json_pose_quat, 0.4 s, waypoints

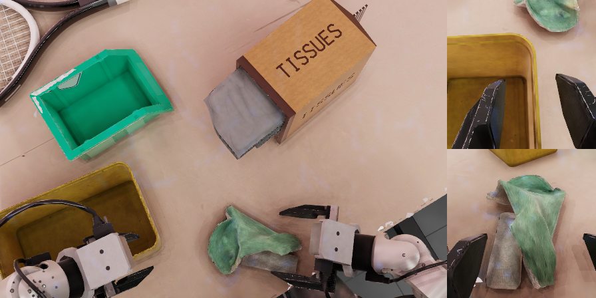R 162 -61 32, 53 74 -42, 81 -59 -1, 82. L 235 125 81, -1 -74 -67, -100 6 -4, 41. Camera 140 46 840, 22 -11 -97, -45 -89 0
{"right": {"position": [0.162, -0.061, 0.032], "rotation": [0.249, -0.753, -0.378, -0.478], "gripper": 0.082}, "left": {"position": [0.235, 0.125, 0.081], "rotation": [0.283, 0.621, -0.670, 0.294], "gripper": 0.041}}

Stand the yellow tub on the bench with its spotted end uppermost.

{"right": {"position": [0.167, -0.056, 0.018], "rotation": [0.245, -0.753, -0.381, -0.478]}, "left": {"position": [0.235, 0.124, 0.081], "rotation": [0.287, 0.619, -0.669, 0.296], "gripper": 0.040}}
